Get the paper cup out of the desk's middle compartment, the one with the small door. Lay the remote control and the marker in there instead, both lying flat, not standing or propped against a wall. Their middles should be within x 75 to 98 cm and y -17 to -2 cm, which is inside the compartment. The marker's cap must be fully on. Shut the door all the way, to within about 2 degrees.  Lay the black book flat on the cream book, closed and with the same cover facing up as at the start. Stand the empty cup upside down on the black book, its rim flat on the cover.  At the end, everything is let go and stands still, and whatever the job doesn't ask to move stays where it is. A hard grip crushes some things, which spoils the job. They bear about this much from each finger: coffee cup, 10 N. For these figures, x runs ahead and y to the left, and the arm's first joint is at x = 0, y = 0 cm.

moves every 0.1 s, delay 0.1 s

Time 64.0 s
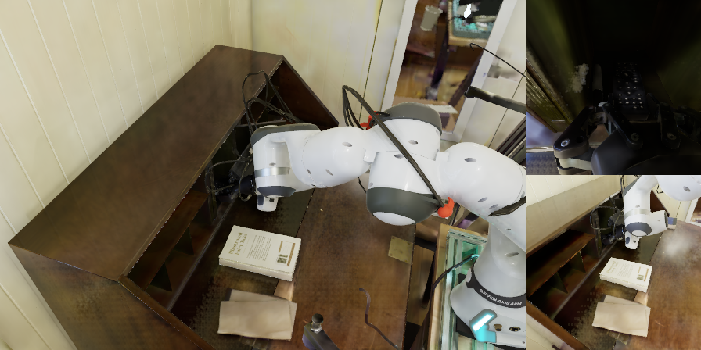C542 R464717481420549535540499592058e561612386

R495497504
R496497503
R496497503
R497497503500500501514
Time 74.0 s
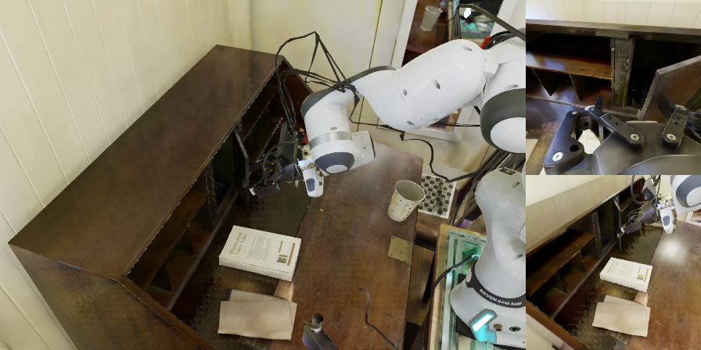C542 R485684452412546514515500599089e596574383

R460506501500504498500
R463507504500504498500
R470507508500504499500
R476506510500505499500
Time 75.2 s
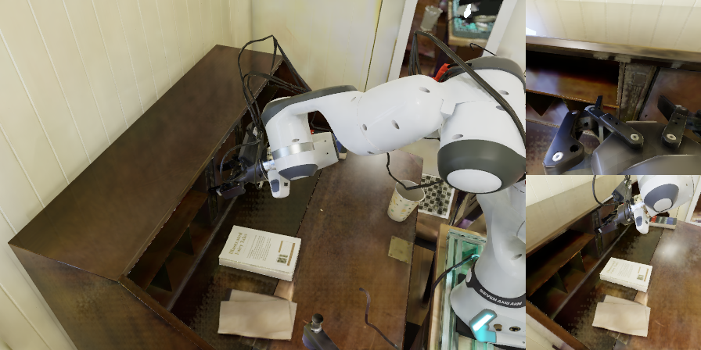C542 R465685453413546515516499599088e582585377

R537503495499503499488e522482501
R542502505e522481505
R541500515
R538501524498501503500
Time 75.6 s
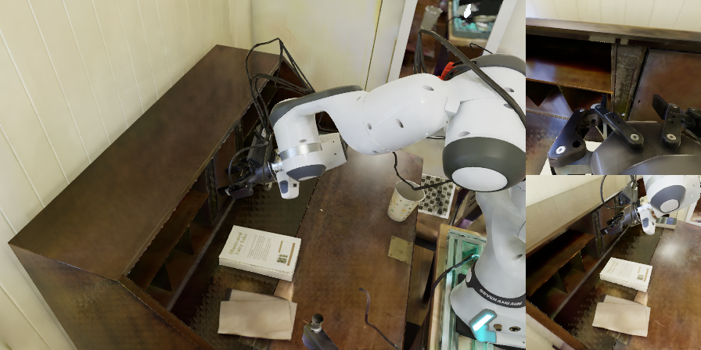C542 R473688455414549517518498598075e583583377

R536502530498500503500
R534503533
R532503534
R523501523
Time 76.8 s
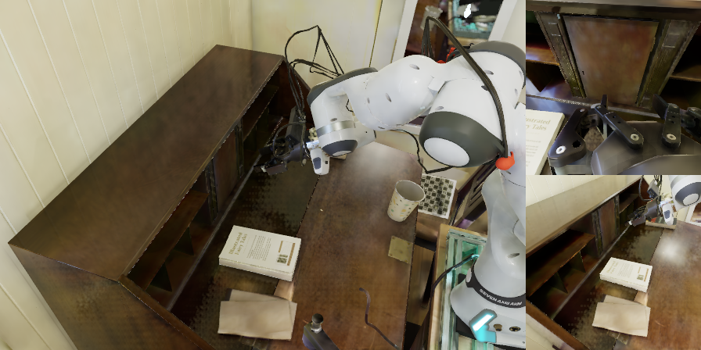C542 R497692484414548517519499598075e583584390

R514509532498501498500
R514509534498501497500
R515511540498501496500
R511509532498501497500
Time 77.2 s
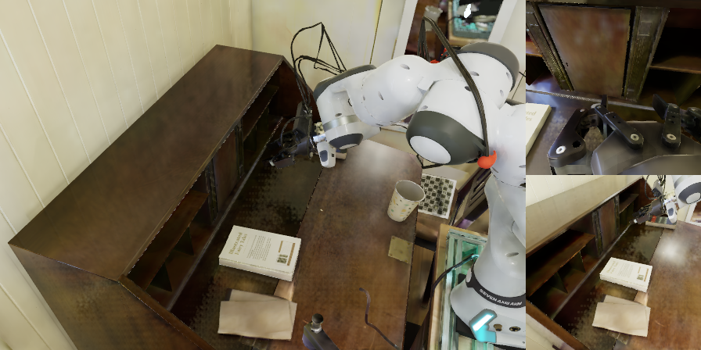C542 R503694493415550517519499598075e581586394

R511510534498502496500
R511511536498502495500
R512513541498502494500
R508510533498501496500
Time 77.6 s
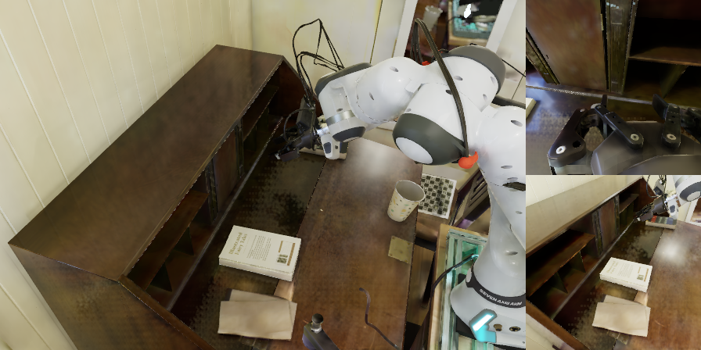C542 R508697503418554518521499598075e578590398

R509511535498501495500
R509513538497501494500
R510514543497502492500
R506512534497502494500
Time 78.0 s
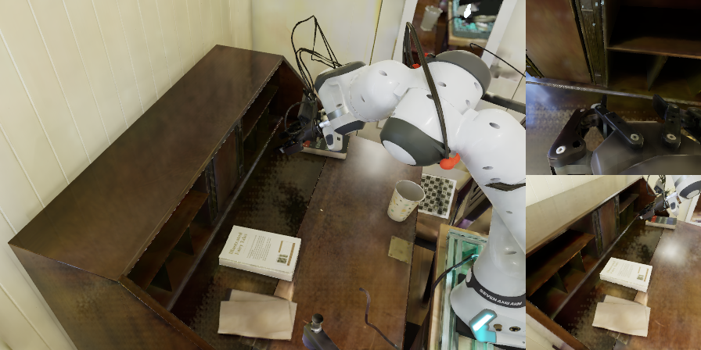C542 R512700513421559518522499598075e575595403

R506513536497502493500
R506515538497502492500
R507515541497502491500
R505513536497502493500
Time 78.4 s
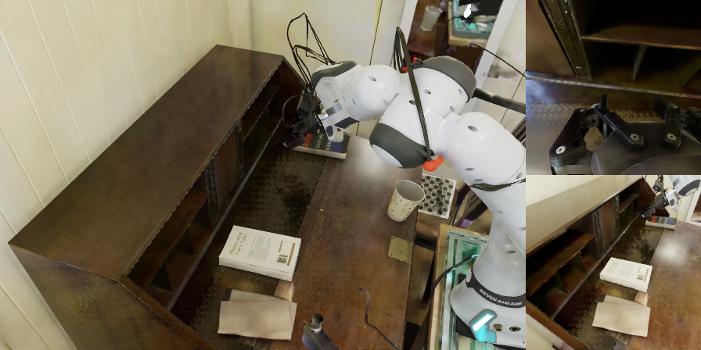C542 R516703523427565518523499597075e572601409

R504512533497502494500
R502511528497501495500
R501509525498501495500
R501508522498501496500
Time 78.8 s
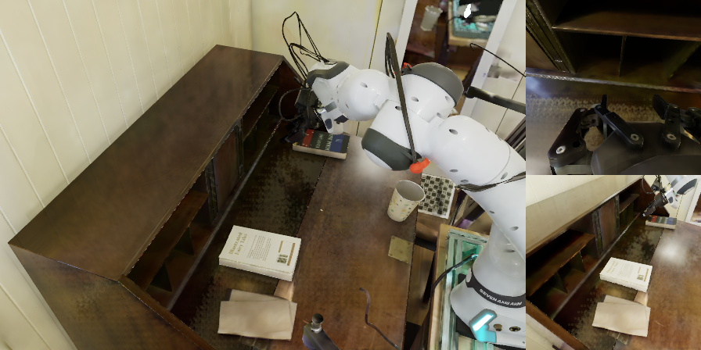C542 R519706533432571518525500597075e571607414

R500507519498501496500
R500505516498501497500
R499504514498501498500
R499504513
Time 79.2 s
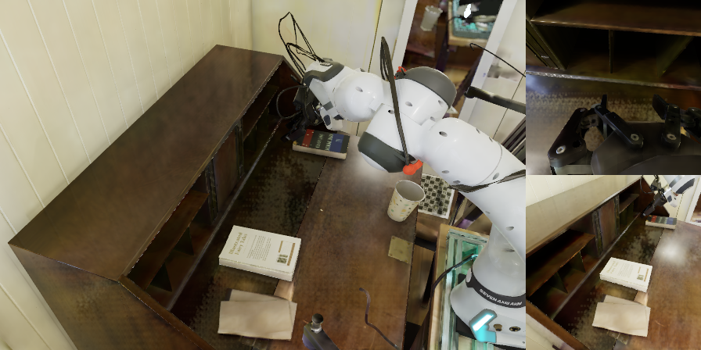C542 R520708537435574518526499597075e570611417

R499504512498501498500
R500504512
R498502509
R497501507
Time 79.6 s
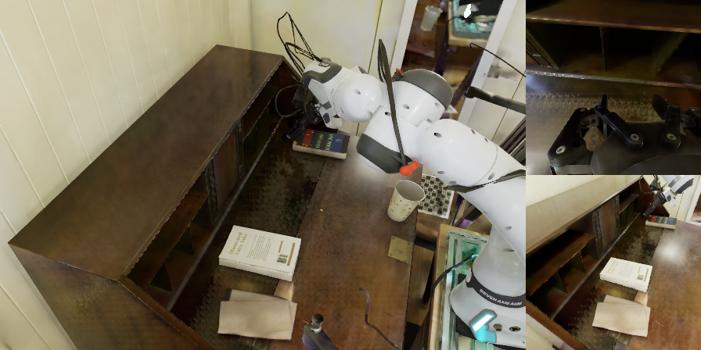C542 R521709540437575518527499596075e570613419

R497501504
R497500503
R497500502
R497500502
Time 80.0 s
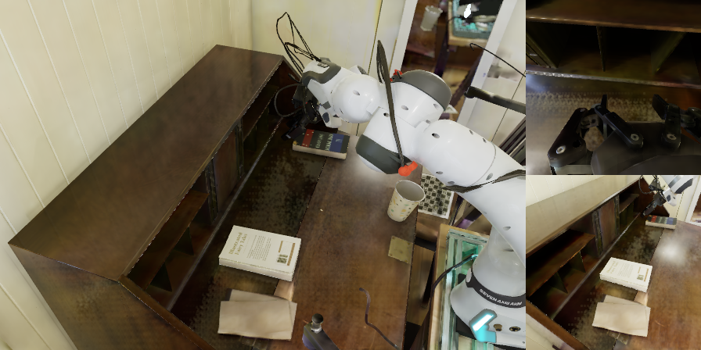C542 R521709541437575518527499596075e570614420

R498500502
R499500502
hold
hold
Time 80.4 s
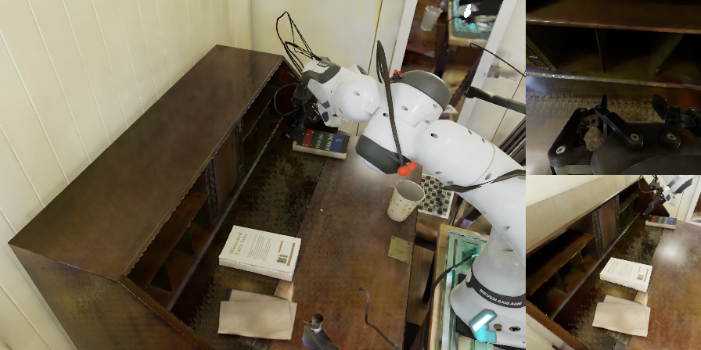C542 R520709542437575518527500596075e570614420

hold
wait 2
R504504513499500497500
R508508527498501493500
R512512539498502491500
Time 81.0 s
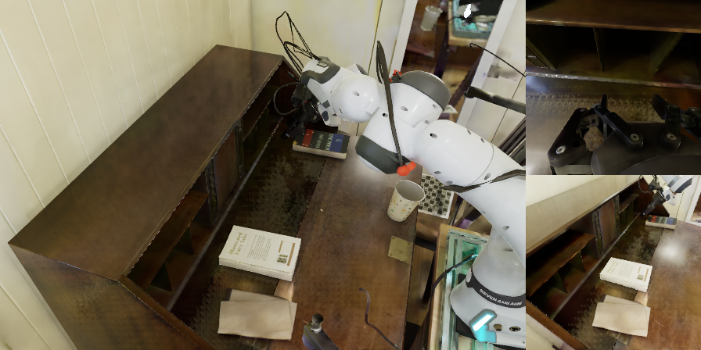C542 R521709543438576517527501596075e570615422

R510511534499502493500
R503520525500501495500
R496528514
R493531507
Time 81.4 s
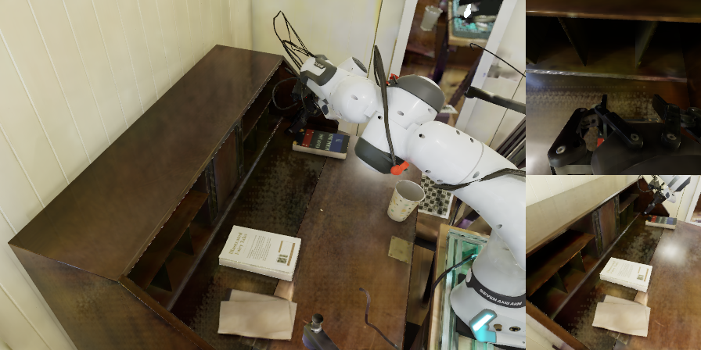C542 R525712551443580517529500596075e572621428

R492531504
R497522503
R502513504
R508504504502502503500
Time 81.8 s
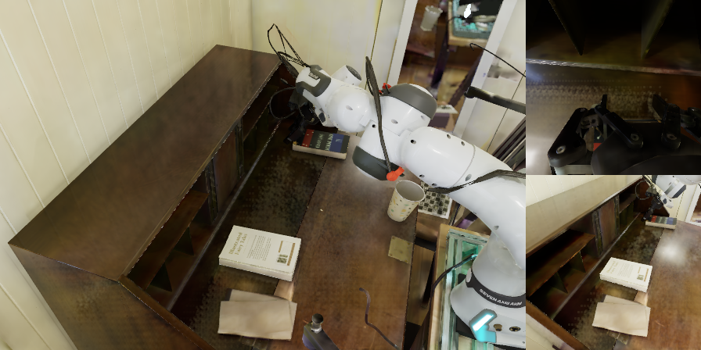C542 R525722551446583515528501596075e571627430

R511498503502502504500
R514496502503504504500
R518497500503505504500
R521497499503506503500
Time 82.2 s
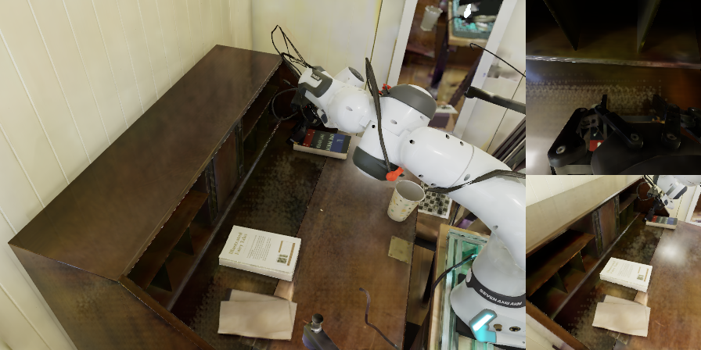C542 R527723552446583516530502595075e572628430

R523497498503506502500
R518497496503505502500
R512497495503503502500
R507496494503502502500
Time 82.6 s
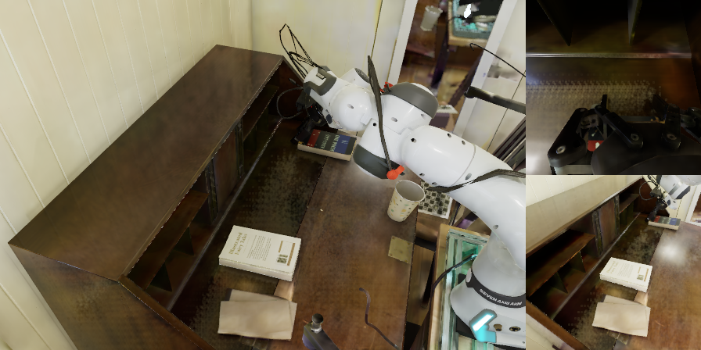C542 R532723553446582518534502594075e572627430

R505497494503501502500
R500490496503501502500
R495484498503501502500
R495467498503501502480
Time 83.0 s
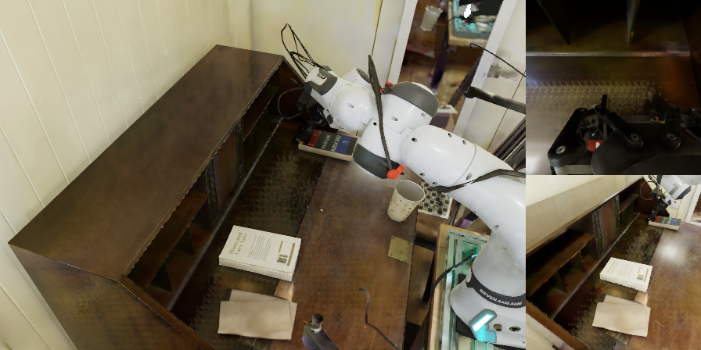C542 R533723553446582518535502594075e572626430

R497453498502502502481
R512455492496507506482
R527463485490511509492
R539475478486513512500
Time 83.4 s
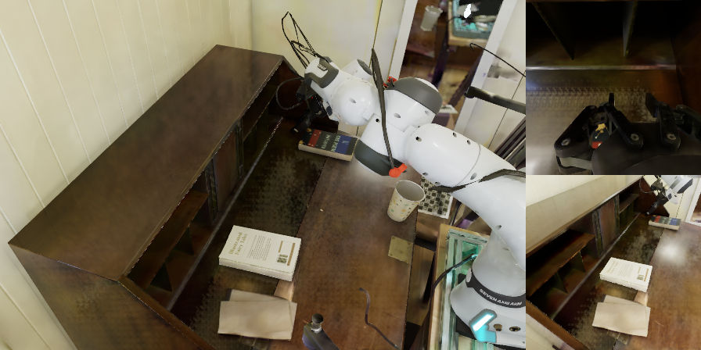C542 R532712554444580521538502593055e572621428

R546482474483515514500
R546484472482515516500
R544483472482516517500
R541481473483517518500
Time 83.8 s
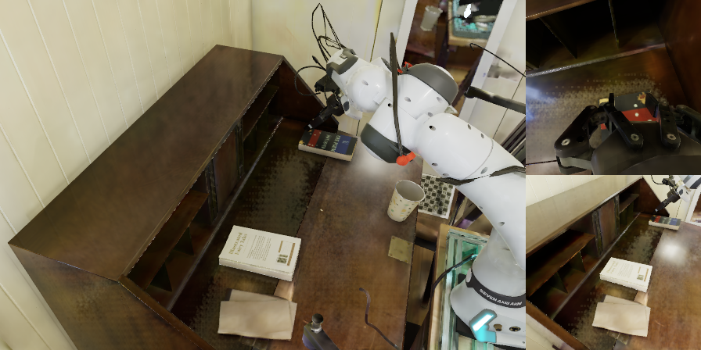C542 R545709549439577517549520585055e575613427

R538480475483517518500
R535481476483517519500
R533482478483518519500
R532485480484518519500
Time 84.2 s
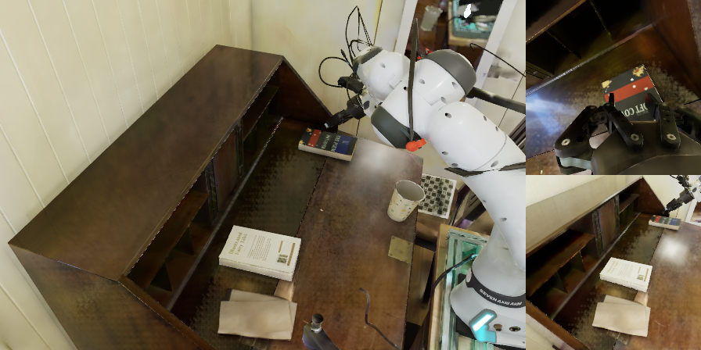C542 R558706543432572515558540571055e581605428

R530487482484518519500
R527489483484518519500e529475507
R525491485484518519500e529478508
R523492487484518520500
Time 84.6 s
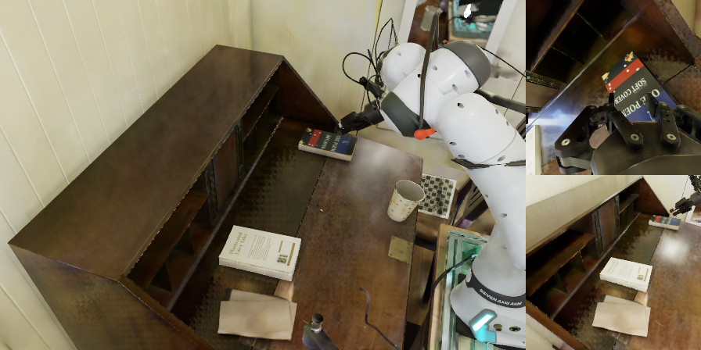C542 R568706538425564516561559552055e586601430

R522492489484518520500
R521495490484518519500
R520497492484518519500
R519498492484518518500
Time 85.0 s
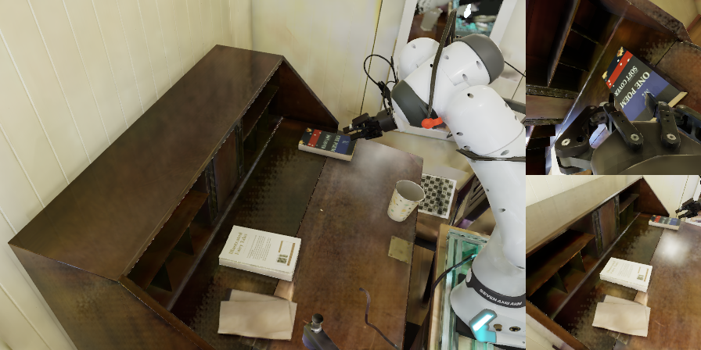C542 R576707535418554519557576531055e592598434

R520499493484518518500
R520499493484518518500
R521499494485519518500
R520501495485518517500
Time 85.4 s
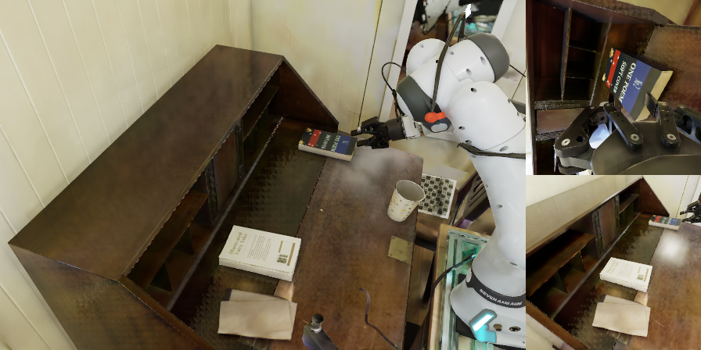C542 R581709532414545524548587509055e596599438

R518503496486517516500
R513500498491513512500
R507502500495509509500
R503504502498506506500
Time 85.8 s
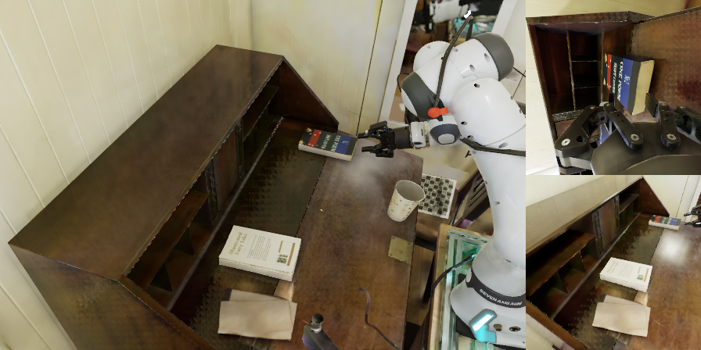C542 R586712530412537530537593492055e600600440

R500506503499504504500
R501508504499504503500
R502509505500504503500
R503510506500504503500
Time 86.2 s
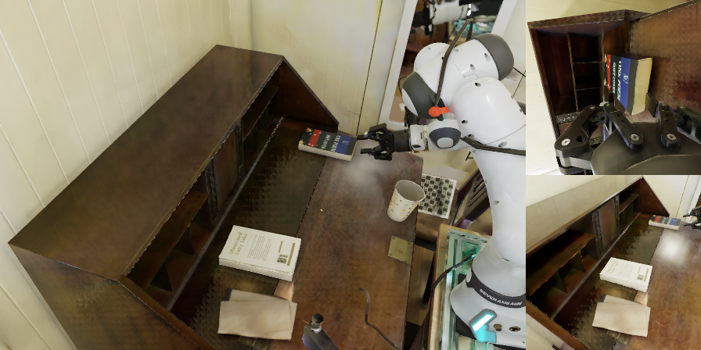C542 R585713530412535531533594489055e600600441

R504511506500503503500
R505510506500503502500
R505507507
R505504508
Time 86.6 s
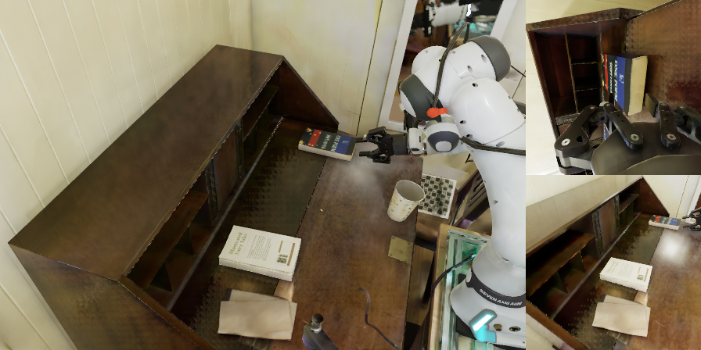C542 R585716529411534532532594488055e600602442

R504502508
R505501507
R504502506
R503502503
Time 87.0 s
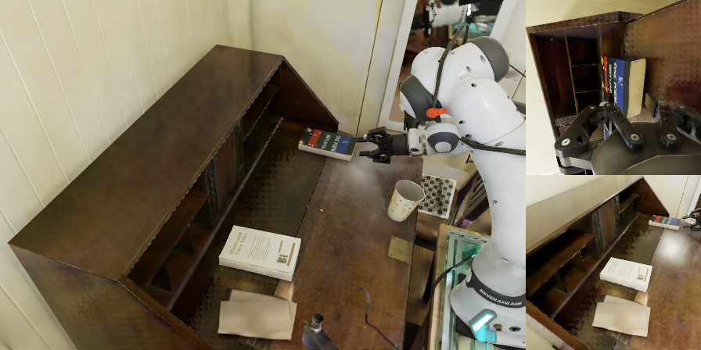C542 R585716530412533533531594488055e600603443

R501502502
hold
hold
hold
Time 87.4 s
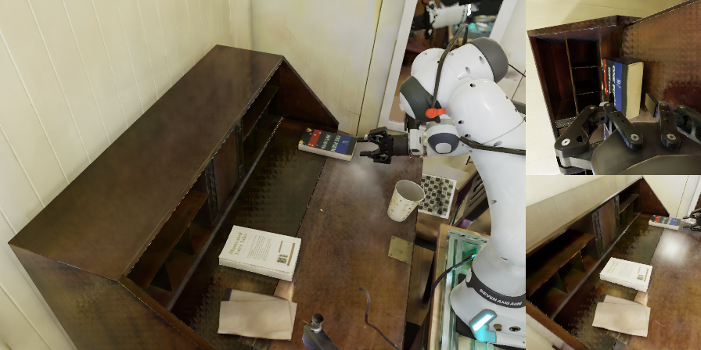C542 R586717531412533534530594488055e600603444

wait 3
R498501499
R495502500
R495502500
R493503500
R493504501
